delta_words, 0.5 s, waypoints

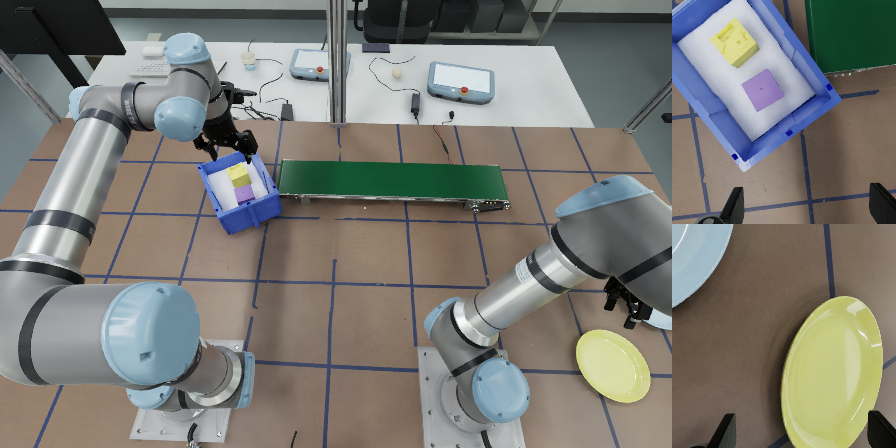R 769 960 274, -13 76 -63, -16 -65 -75, 88. L -272 683 609, 1 100 3, 99 -1 -14, 88. Camera 1028, -1 85 52, 100 1 0

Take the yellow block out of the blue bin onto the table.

R tipaway 0 L left 58 down 142 away 137 tipnear 1 cw 37 tipleft 1
